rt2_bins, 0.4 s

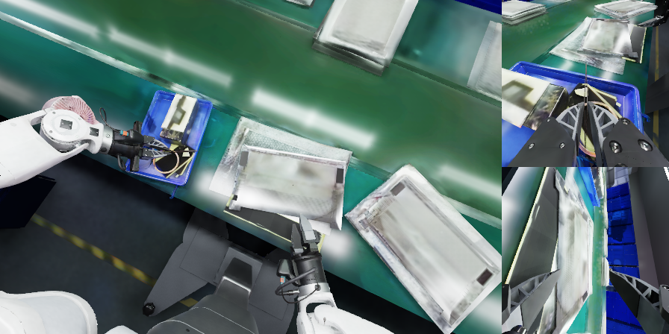R 288 -88 79, 80 48 -36, 36 9 93, 79. L 315 377 72, 33 -61 -72, -89 -46 -2, 6. Camera 221 33 723, 24 12 -96, 42 -91 0

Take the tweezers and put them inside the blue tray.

0 128 128 128 128 128 128 0 96 149 111 125 129 171 255
